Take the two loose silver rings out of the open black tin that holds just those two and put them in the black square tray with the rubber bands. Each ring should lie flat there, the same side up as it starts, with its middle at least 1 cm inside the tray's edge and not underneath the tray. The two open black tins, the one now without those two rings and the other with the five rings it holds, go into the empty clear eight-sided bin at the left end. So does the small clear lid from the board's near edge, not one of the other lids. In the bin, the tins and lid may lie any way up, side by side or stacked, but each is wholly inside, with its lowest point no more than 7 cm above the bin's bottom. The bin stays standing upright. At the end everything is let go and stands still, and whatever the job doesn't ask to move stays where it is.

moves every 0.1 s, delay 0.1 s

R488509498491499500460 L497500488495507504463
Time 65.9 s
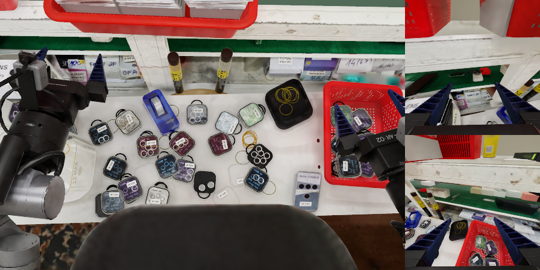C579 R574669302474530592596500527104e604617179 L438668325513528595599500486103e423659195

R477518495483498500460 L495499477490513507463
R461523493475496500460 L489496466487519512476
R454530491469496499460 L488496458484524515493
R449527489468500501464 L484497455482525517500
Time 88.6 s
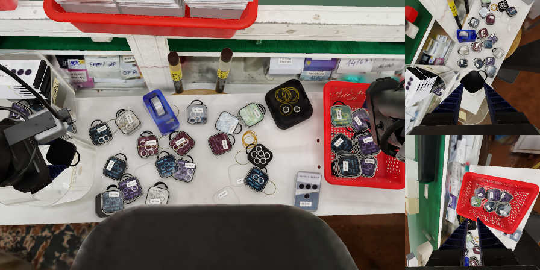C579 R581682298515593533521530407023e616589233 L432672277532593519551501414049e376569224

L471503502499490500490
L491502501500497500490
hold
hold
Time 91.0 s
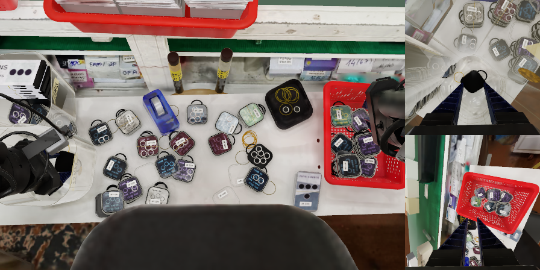C579 R581682298515593533521530407023e616589233 L422715277530593523561500421049e372609220

L500500500500499500513
L501500500500500500511
hold
hold
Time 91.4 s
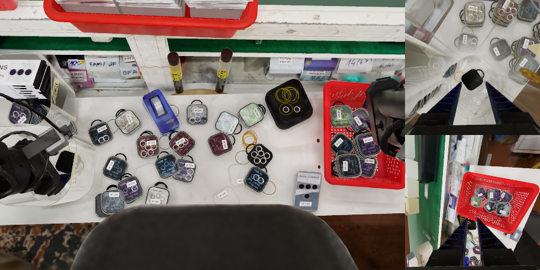C579 R581682298515593533521530407023e616589233 L421715278529593523561500421060e372609220

hold
hold
L501482500
L501464500
L500444501
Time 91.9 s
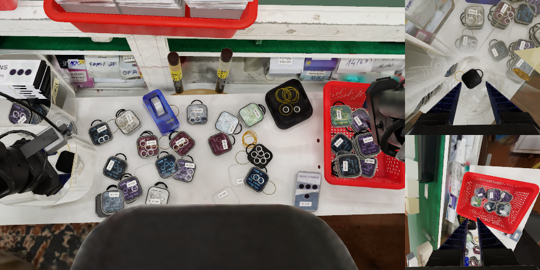C579 R581682298515593533521530407023e616589233 L421710278529593523562500421060e372603220

L501434499
L504429501
L506431501
L530452510502499499500
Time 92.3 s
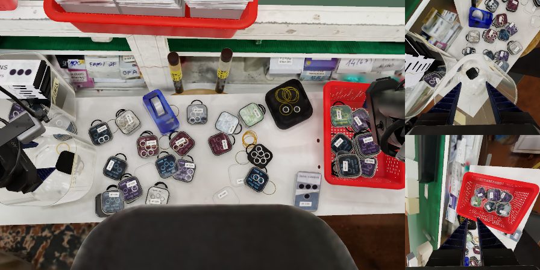C579 R581682298515593533521530407023e616589233 L422683278530593522562499422060e373577224

L551473520504497498500e480560496
L568489521504498495500e474630507
L571494526505495495500e499632534
L582501523505496495500e527610559
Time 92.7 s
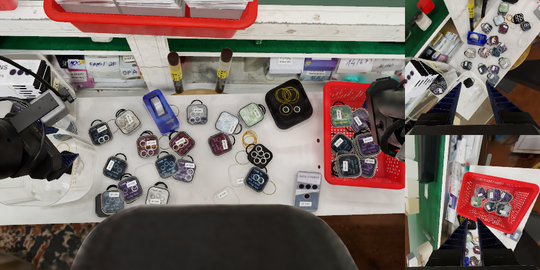C579 R581682298515593533521530407023e616589233 L440674284530591527567500426060e373592227

L581506516504499496500
L573515507503499497500
L569521504502498497500
L567526497501498498500
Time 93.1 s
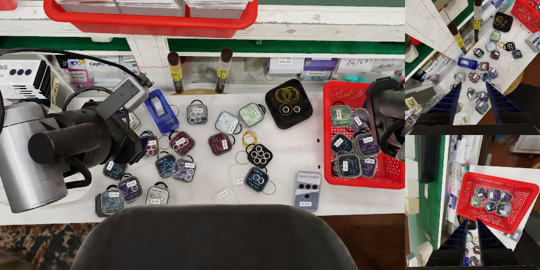C579 R581682298515593533521530407023e616589233 L472678291534587535571501429060e390627248

L565528496501498499500
L566530494501499498500
L564531496501498498500
L564531496501498499500
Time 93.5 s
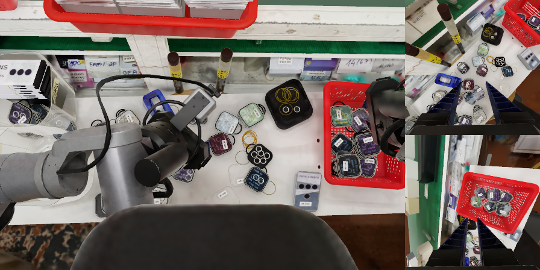C579 R581682298515593533521530407023e616589233 L500689290535585539573500432060e415643256

L564530497502498499500
L559533493501498499500e555516491
L554537490501498499500
L537537486
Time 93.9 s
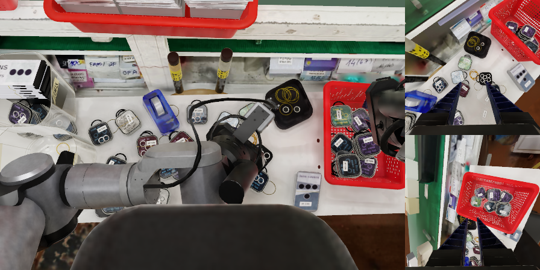C579 R581682298515593533521530407023e616589233 L526701289537583543576500435060e437650255

L521534483
L508520490
L502507495e503498503
Le500497505
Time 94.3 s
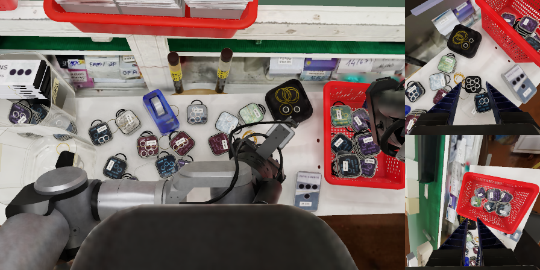C579 R581682298515593533521530407023e616589233 L535711284536583543576500435060e446653251

hold
hold
hold
L498510500498502502500
L498518500497504503500
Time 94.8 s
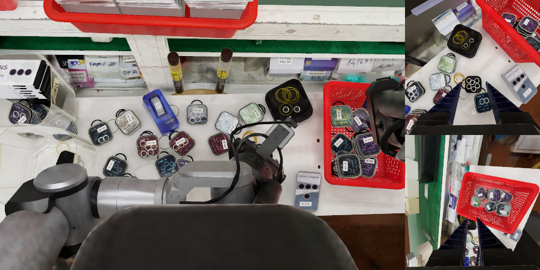C579 R581682298515593533521530407023e616589233 L535712284536583542576500435060e446652252

L497519502498502502500
L499517501
L499515499e501497505
L500512499e501496506
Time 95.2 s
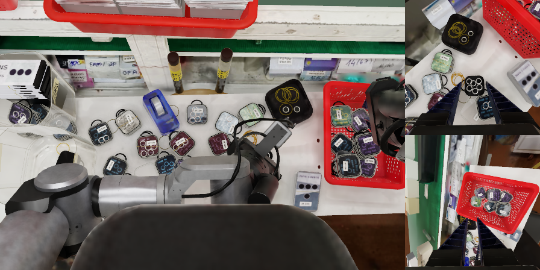C579 R581682298515593533521530407023e616589233 L534719284536585539574500433060e446652252

L499506501
L499502500
hold
hold
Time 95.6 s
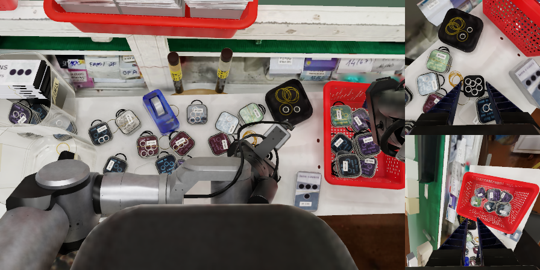C579 R581682298515593533521530407023e616589233 L534721284536585539574500433060e447651253

L500500500500500500469
L500500500500500500469
L500500500500500500481
L500500500500500500489
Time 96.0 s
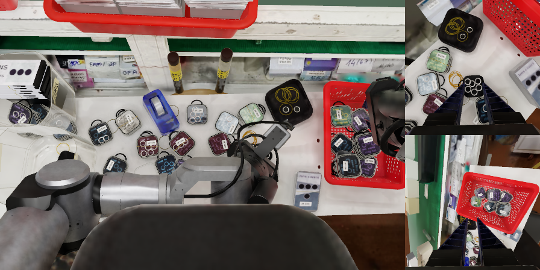C579 R581682298515593533521530407023e616589233 L534721284536585539574500433042e446651254

L500500500500500500489
L500500500500500500489
L500488500
L500476500
L494463502
L485458502
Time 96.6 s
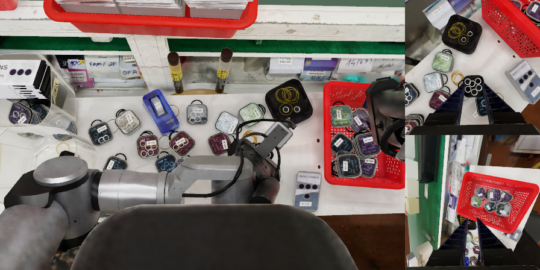C579 R581682298515593533521530407023e616589233 L533715283535585539574500433042e445650255

L483466502
L485476501e484490512
L490488501e490492509
L498495501
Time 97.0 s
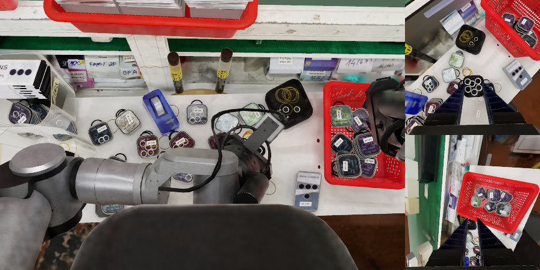C579 R581682298515593533521530407023e616589233 L527703284535585539574500433042e439647259

hold
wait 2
L485494500
L471487500499501501490
L453479503499502502490
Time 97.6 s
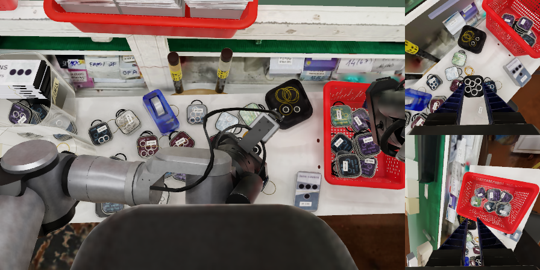C579 R581682298515593533521530407023e616589233 L523701284535585538574500432042e435645260

L446472503498503501490
L441470503498503502490
L441470503499503502490
L441470503499503501490
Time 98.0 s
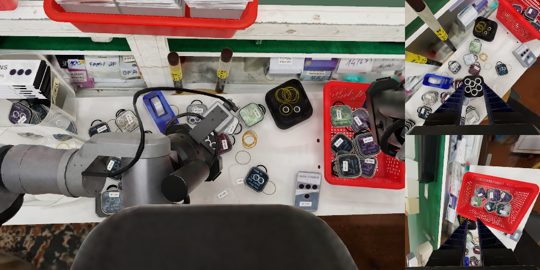C579 R581682298515593533521530407023e616589233 L500691285533588534571500429042e414637261

L441470503499503501490
L440471504499502501490e445465474
L440472503499502501490e447460466
L438477500499502502490
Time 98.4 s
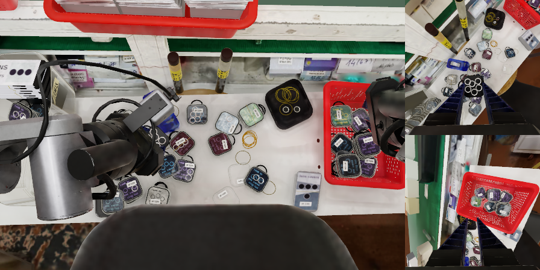C579 R581682298515593533521530407023e616589233 L474679285533590529567500426042e391622253

L436481498500502502490
L435489493499502502490
L433494490498502503490
L433499488498501503490
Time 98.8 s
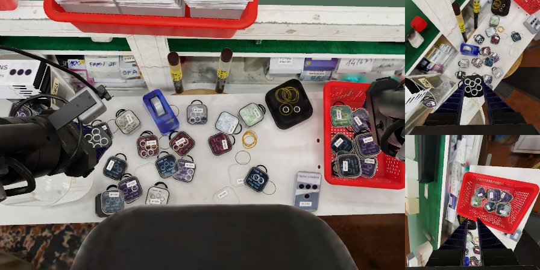C579 R581682298515593533521530407023e616589233 L448673283532591526563500423042e375595234

L434501486498501503490
L445503487498501504490
L455504492499500504490e520462497
L479502495e509485498
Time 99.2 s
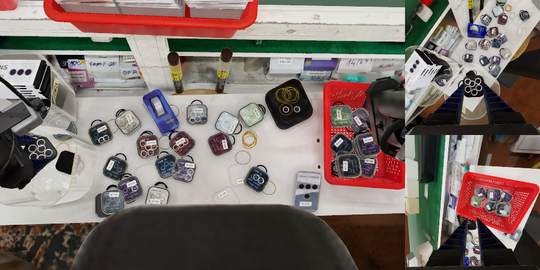C579 R581682298515593533521530407023e616589233 L424673277530593523560500420042e380560223

L491501499
hold
hold
hold
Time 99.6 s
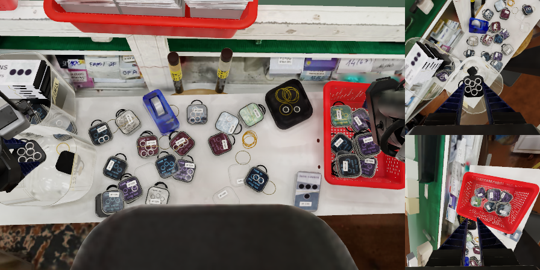C579 R581682298515593533521530407023e616589233 L421673277529593523561500421042e381559223

L500513501
L499527501
L501542499
L500551500
L501553500
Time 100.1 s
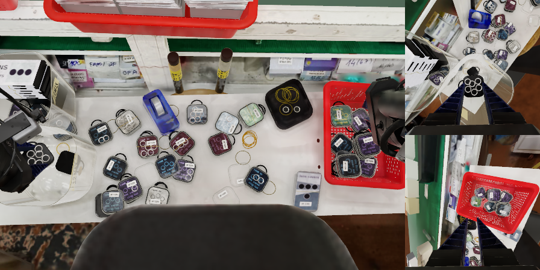C579 R581682298515593533521530407023e616589233 L421686277529593523560501420042e375574224

L500553500
L500548499
L500543499
L499532501
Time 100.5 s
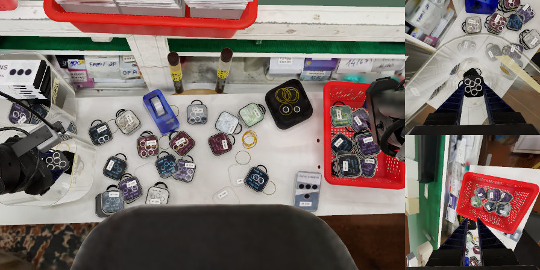C579 R581682298515593533521530407023e616589233 L422707277529593523561500421042e371601220

L499524500
L498512501
L499504499
hold
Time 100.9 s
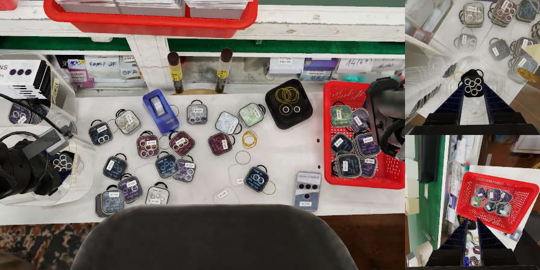C579 R581682298515593533521530407024e616589233 L422715277529593523561500421042e372609219

hold
hold
L499500500500500500520
L500500500500500500520
L500500500500500500515
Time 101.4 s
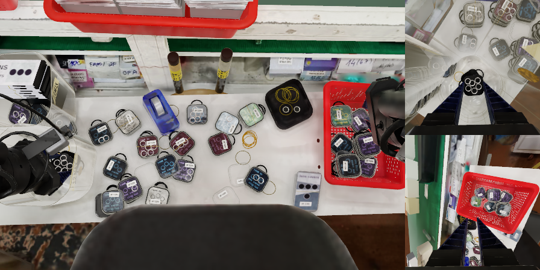C579 R581682298515593533521530407024e616589233 L421715277529593523561500421052e372609219

hold
hold
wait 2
L500483500
L500466500
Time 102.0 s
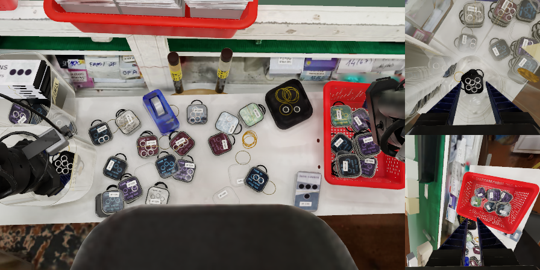C579 R581682298515593533521530407024e616589233 L421714277529593523561500421060e372607219

L500446501
L501435500
L504431501
L506432500
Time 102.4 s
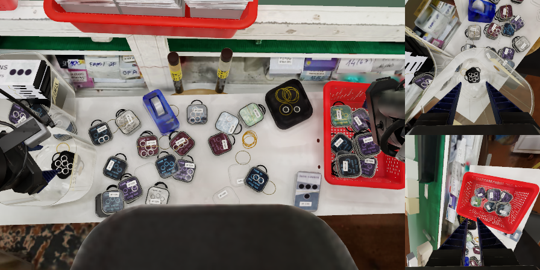C579 R581682298515593533521530407024e616589233 L421687277530593523562500421060e372583222

L529452501499502502500
L550471503498502504500
L569487501498504503500e533479559
L578492506499503504500e578438596
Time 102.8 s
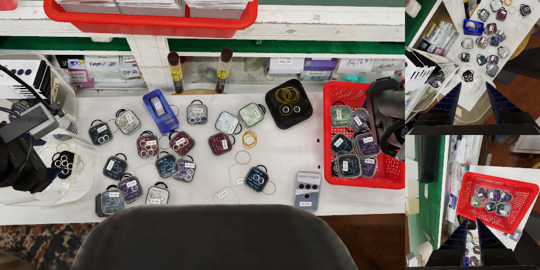C579 R581682298515593533521530407024e616589233 L432675277528594519561498421060e376573227

L593503500498506506500e613414628
L607511494498509509500e645402646
L609523486498512512500e670396653
L604533479499513516500e691396646
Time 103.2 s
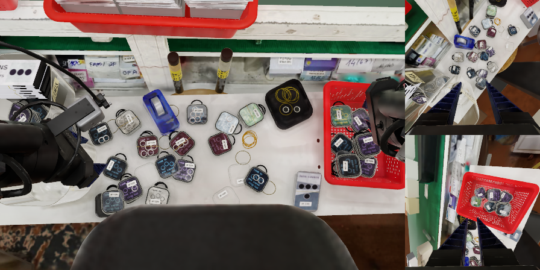C579 R581682298515593533521530407024e616589233 L459676277534593515563490423060e383589246

L590544473501512520500e703406626
L574553472503511522500e682449601
L554559477503509519500e607564554
L526543491504506513500e552575518
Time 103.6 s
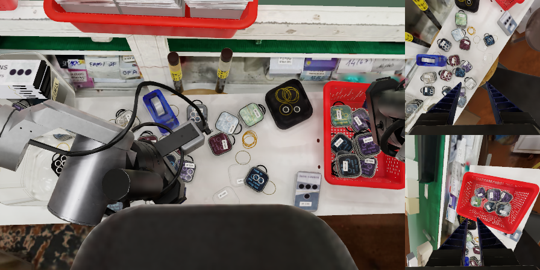C579 R581682298515593533521530407024e616589233 L488686268527596509555492417060e410589276

L515520491499499503500e514549501
L505503499
hold
hold
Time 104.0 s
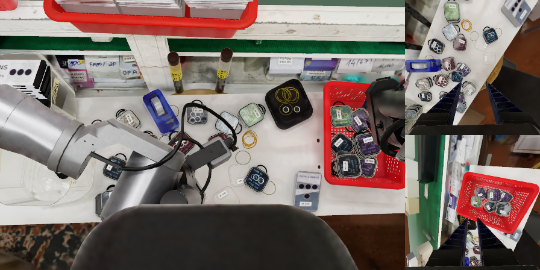C579 R581682298515593533521530407024e616589233 L493694265521597510553497416060e425607280

hold
L513509495500500501500
L527518490500501503500
L540529482499501504500
L546535481499501505500
L535535485499501504500
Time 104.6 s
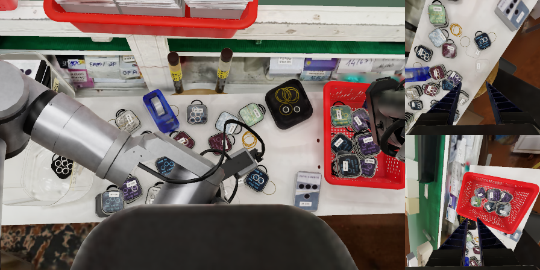C579 R581682298515593533521530407024e616589233 L506702260517598509553499415060e437614280

L520532492e524528487
L508519497e508519491
L501507497
hold
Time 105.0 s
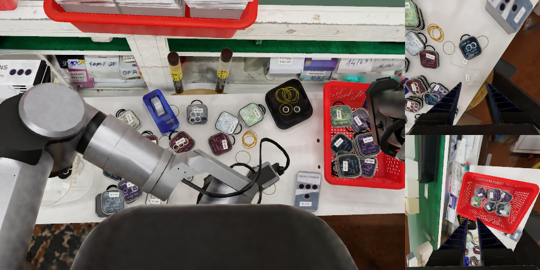C579 R581682298515593533521530407024e616589233 L514712257515598509552500415060e449623276

hold
hold
L499509500
L498517501
L497519499
